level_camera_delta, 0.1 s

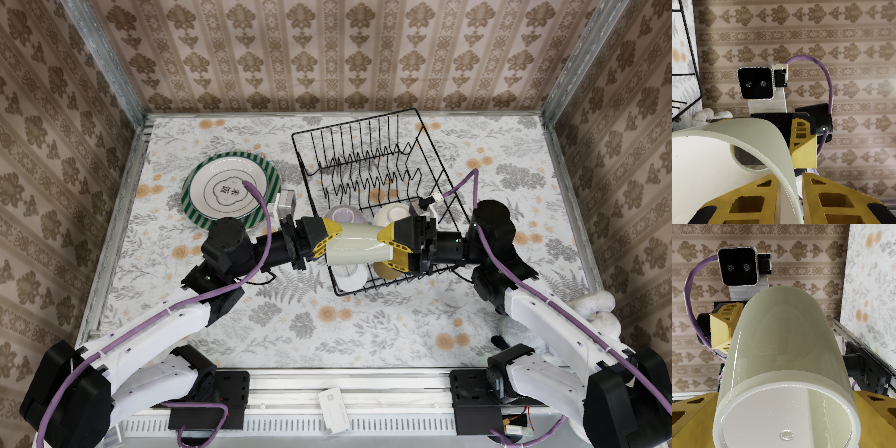R 82 728 365, -99 9 8, 9 100 0, 64. L -5 696 377, 95 -3 31, -3 -100 -1, 6. Camera 992, 0 87 49, 100 0 0

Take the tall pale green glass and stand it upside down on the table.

R500499500504499500459 L500498501497500499494
